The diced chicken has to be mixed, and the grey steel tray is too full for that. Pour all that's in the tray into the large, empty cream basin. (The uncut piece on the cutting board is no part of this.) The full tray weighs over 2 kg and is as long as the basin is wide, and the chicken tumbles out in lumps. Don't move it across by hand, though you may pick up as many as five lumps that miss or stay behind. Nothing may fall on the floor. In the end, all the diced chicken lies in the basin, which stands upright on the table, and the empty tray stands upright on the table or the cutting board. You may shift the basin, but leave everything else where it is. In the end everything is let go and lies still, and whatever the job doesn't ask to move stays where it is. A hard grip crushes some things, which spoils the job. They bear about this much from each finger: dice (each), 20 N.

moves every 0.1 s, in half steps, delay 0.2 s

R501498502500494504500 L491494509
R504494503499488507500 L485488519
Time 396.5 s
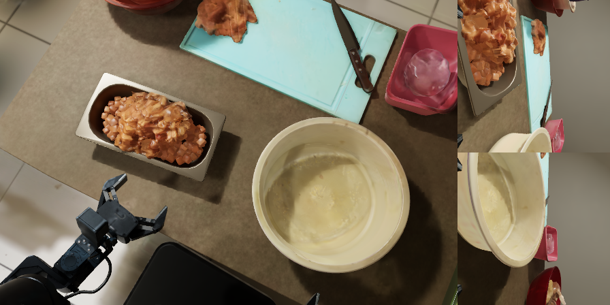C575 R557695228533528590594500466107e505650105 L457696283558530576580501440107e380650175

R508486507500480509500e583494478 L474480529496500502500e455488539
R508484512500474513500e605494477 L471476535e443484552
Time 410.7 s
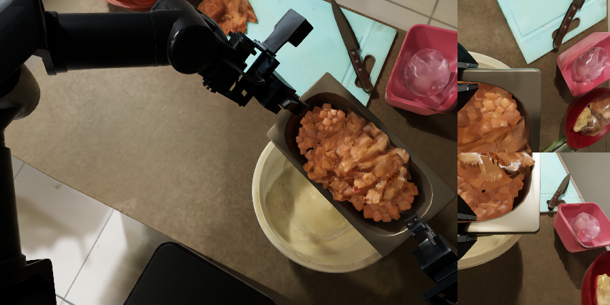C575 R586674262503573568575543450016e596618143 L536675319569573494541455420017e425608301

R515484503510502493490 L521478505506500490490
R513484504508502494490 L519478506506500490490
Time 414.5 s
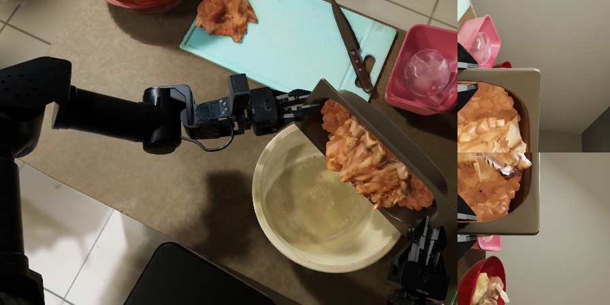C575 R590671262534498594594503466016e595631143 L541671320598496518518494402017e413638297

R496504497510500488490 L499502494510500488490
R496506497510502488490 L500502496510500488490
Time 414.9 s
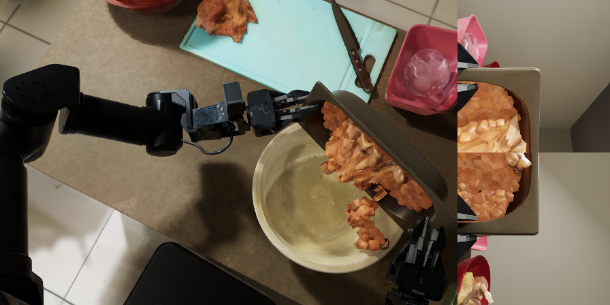C575 R590670262533487593594496466016e595635145 L541670320598486517517500401017e416643296

R497510495508500489490 L499506494510500488490
R497508495508502489490 L499504494510498488490
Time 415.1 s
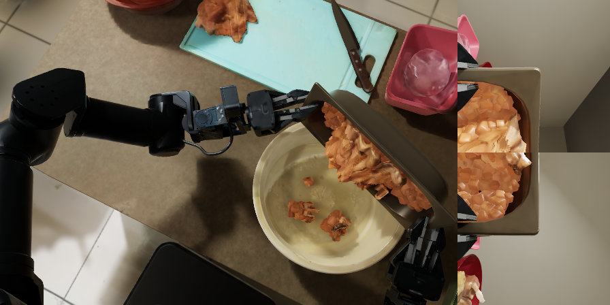C575 R590669262532481593594493466016e595637146 L541670320597480516517504402017e418645296

R496508497510502488490 L499504494509498486490
R496510497510502488490e491530505 L499506494509500486490
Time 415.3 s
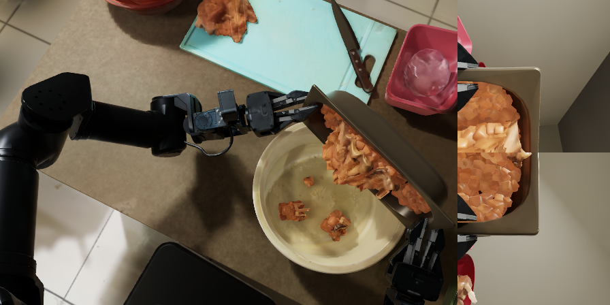C575 R590669262531477592594490466016e594639148 L541670319596475515517507402017e420648295

R496512497508502489490 L499510494508500489490
R497514495508502489490 L500512491508500489490
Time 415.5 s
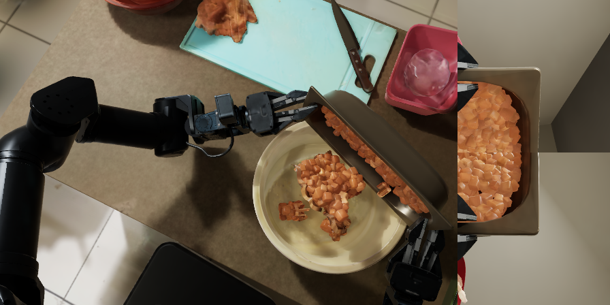C575 R590668262530471591593487466016e594641148 L541669320594469514518510402017e422651294

R497512495507502487490 L499512489510500488490
R497512495507502487490 L497510490510500488490
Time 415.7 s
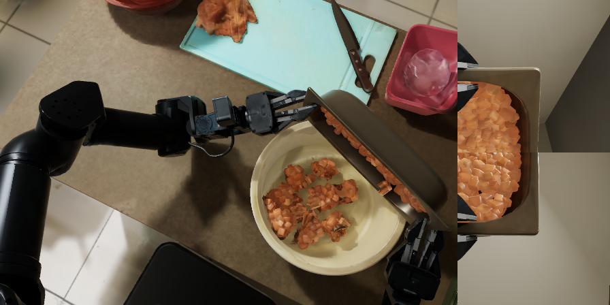C575 R589669262528466590592485465016e593644149 L541669320593465513519513403017e425653292

R496512493508502489490 L499510489508500489490
R496514493508502489490 L499512489508500489490
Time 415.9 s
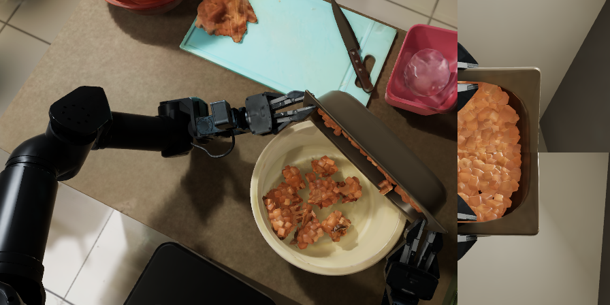C575 R589668261526461588592482464016e593646150 L540669319591460511519516403017e427656291

R497512495506502490490 L497512490506500490490
R498512496502502495490 L498512492
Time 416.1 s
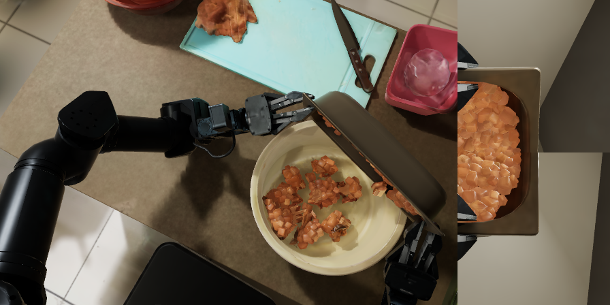C575 R588668261525457587591479464016e592647151 L540668319589455510520519404017e430659289

R498512496 L501512493
R501514497 L503512492
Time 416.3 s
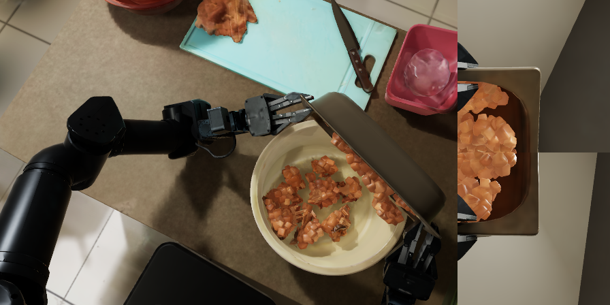C575 R588668261523454586590477463016e592648152 L539668319588453509521520404017e432660288

R501516497 L503514492
R500516496 L501514493
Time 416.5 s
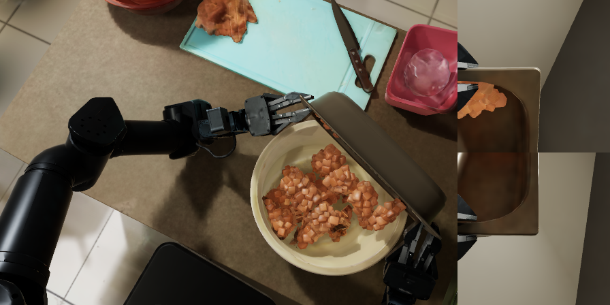C575 R588668261523454586590477463016e592648152 L539668319587452509521520404017e432661288

R498516496 L502512495
R499514498 L502510495
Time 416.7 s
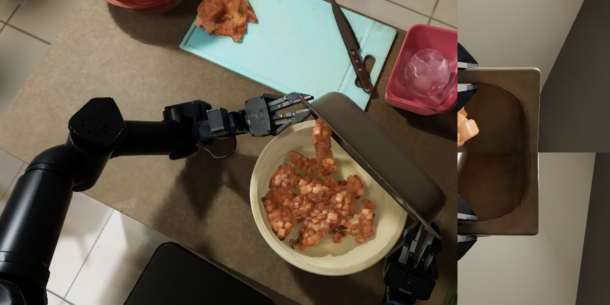C575 R588668261523454586590477463016e592648152 L539668318587452510521520404017e432661288

R499510498 L501506497
R499508498
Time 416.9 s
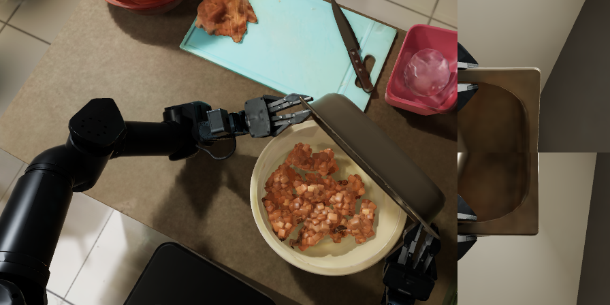C575 R588669260524454586590477463016e592649152 L539669318588453510521519404017e432661288

R500506500
hold
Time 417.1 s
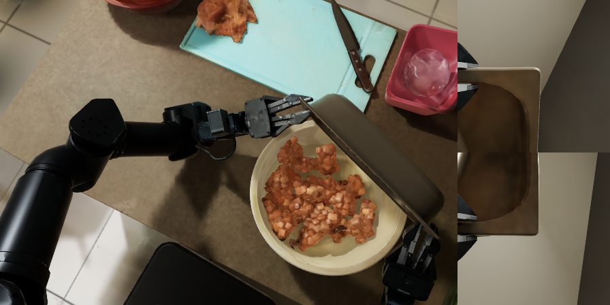C575 R588669260524455586590478463016e592649152 L539670318588453510521519404017e432661288

hold
hold
